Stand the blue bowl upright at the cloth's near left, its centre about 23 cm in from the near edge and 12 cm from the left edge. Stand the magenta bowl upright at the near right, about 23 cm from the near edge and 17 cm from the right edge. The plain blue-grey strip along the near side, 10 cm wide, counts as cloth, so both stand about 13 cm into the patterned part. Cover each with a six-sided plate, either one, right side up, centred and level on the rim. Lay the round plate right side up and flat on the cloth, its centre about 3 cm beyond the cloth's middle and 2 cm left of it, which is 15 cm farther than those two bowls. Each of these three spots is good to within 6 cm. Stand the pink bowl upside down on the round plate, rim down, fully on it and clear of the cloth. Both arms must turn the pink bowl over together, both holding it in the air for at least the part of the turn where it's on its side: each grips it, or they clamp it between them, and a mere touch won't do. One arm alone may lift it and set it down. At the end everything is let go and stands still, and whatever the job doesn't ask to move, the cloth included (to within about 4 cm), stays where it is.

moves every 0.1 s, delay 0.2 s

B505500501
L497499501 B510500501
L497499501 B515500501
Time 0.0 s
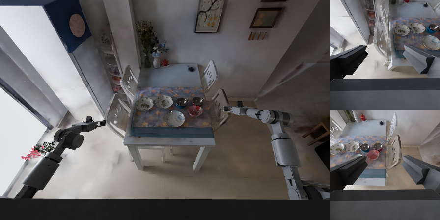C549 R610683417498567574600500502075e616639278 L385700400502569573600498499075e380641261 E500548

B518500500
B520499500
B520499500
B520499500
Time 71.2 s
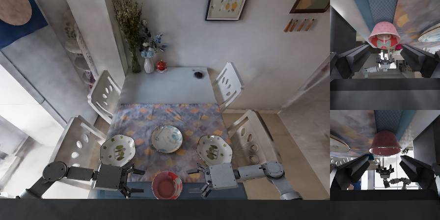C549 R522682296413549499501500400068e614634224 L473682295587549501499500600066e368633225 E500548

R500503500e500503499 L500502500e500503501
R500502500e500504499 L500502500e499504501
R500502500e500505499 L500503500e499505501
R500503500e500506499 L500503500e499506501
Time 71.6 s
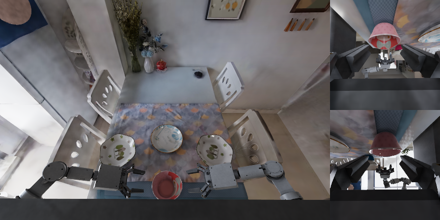C550 R523683294413549499501500400068e615636222 L474683293587549501499500600066e369634223 E500548

R500504500e500504499 L500503500e499505501
R500503500e500503499 L500502500e500504501
R500503500e501504499 L500503500e499505501
R500502500e501505499 L500503500e499505501
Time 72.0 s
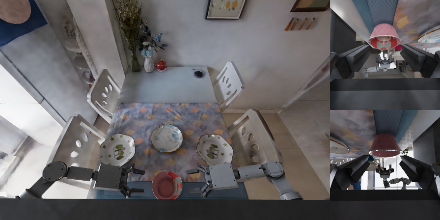C550 R523683294413549499501500400068e615636222 L474683293587549501499500600066e369634223 E500548

R500502500e500502499 L500503500e499503501
Re500501499 Le500501501
Re500500499 Le500501501
Re500500499 Le499501501
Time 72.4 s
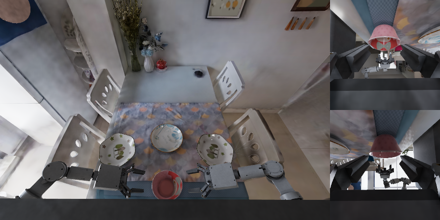C549 R526684293413549499501500400068e618636220 L477683293587549500500500600066e371635224 E500548

Re500500499 Le499501501
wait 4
R499504500 L501504500
R499508499500501499500 L502507500500501501500
R497515498500502497500 L504514501500503503500
R496522497500503496500 L506520502500503503500e497505517
R494523497500503497500 L508521502500502503500e498504516
R492523497500502497500 L509522502500502504500
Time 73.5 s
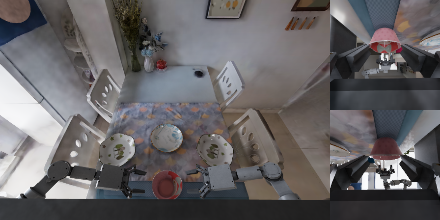C549 R525689293414551502498500400068e616636219 L479689293586551498503500600066e372636227 E500548

R488520498 L513519501500502502500
R484516500500501499500e497502503 L517515500
R483512501e499502504 L517512500
R485511500 L516510500e502503510
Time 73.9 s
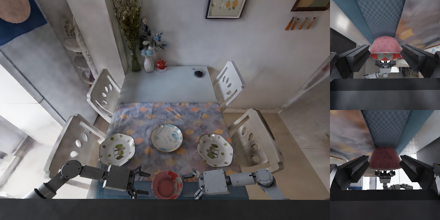C549 R519698292416554504495500400068e613636217 L484697293584554496505501600066e373637232 E500548

R490507501 L511506500e495501510
R494503500 L504504500
R497498501500500501500 L502498501
R499494503501500502500e511502505 L501493502500500498500
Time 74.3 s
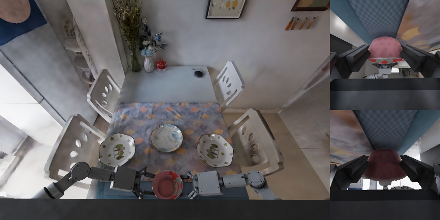C549 R515702292416555504495500400068e612636219 L488701293584554496504500600067e374638234 E500548

R500487505501500504500e514502506 L501487505500500496500e489500508
R500481507500500506500 L502482507500500494500e488499510
R499477509500500508500 L501477508500500493500
R499474510500500508500 L501474509500500492500
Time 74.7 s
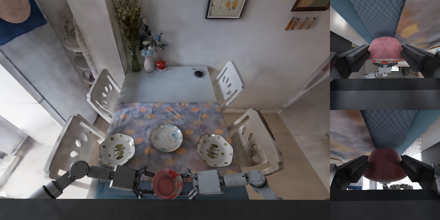C549 R515697293413550504495500400068e615637220 L489696295587550496505501600067e372638236 E500548

R498472511500500508500 L502473510500500491500
R498472511500500509500 L502473511499500491500
R499472512501500510500 L501472512500500491500
R499472513501499510500 L501471512500500491500
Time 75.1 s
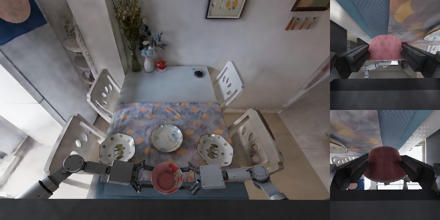C549 R515685298408538504495499400069e616638224 L489685299592538496504500600067e369638239 E500548

R499468514501499510500 L502468513500500489500
R499465517503500511500 L502465515502500488500
R499463518504500512500 L501463516502500488500
R499461518503499513500 L501461517502500488500
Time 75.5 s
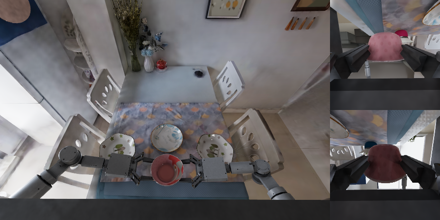C549 R514672304403523504496502400069e615639229 L490671305597523496504498600068e369639243 E500548

R499460518504499513500 L502461517503500488500
R499460518505499512500 L502461517504500487500
R499461517505499512500 L502461516505501487500
R499462517506499512500 L502461515505501488500
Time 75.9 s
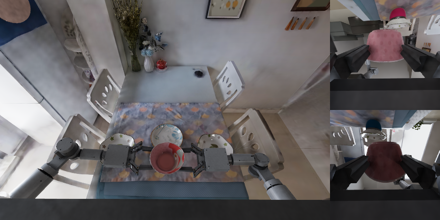C549 R514654312400504504497507400069e613641236 L490653313600505497503492600068e372640248 E500548

R499463515509498511500 L501463514508501488500
R499462513513497512500 L501462512512502487500
R499465509515497512500 L502465508514503488500
R499467506517496511500 L502467505516503488500
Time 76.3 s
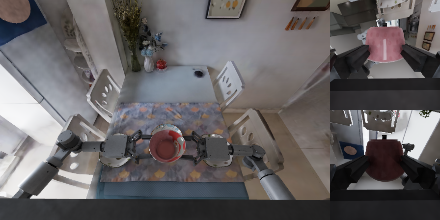C549 R514638318401486499497522402069e610642245 L491637319599486494503478598068e377641254 E500548

R499473501518496510500 L501473500518503489500
R499478499518496509500 L501477497518504491500
R499486497517496507500 L501485497517504493500e504498524
R499492497516496505500 L502492496516503494500
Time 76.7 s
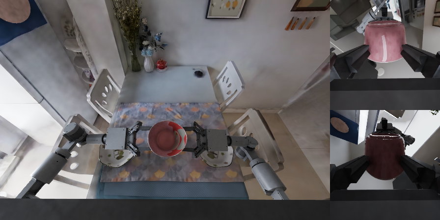C549 R513626319405473488498547412069e607642256 L491625319595473484502453588068e382641263 E500548

R500497498513496503500 L501497497513502496500
R500500498511497502500 L501499497511502498500
R499500498508499502500 L501500498508502499500
R499500499505499501500 L500501499505501499500
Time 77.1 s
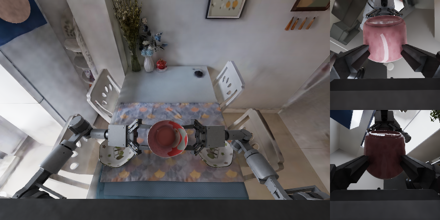C549 R514624318407471477498565424069e606641264 L491623317592471474501435576068e384641270 E500548

hold
Le495499502
Le495499502
hold
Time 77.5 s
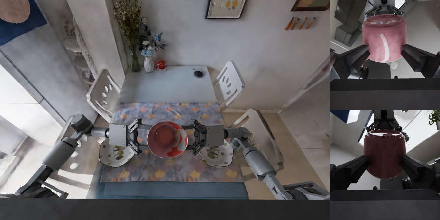C549 R513624317408471475499568426069e606641266 L491623317592471472501431573068e384640272 E500548

hold
hold
hold
R501501500
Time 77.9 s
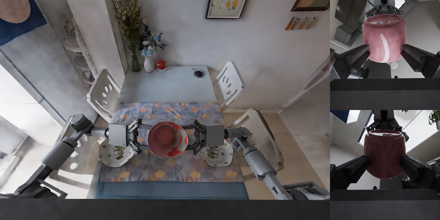C549 R513624317407471475499568427069e606641267 L491623317592472472501432573068e383640273 E500548

L499500500
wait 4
R500501500501500500500 L501501500501500500500
R499501499503500501500 L501501499503500499500
R499503498507499501495 L500503498507501499495
R500505498510498501495 L501505498510502498495
R500509497515497502495 L501509497515502498495
R500512497518497502492 L501512496518502498505
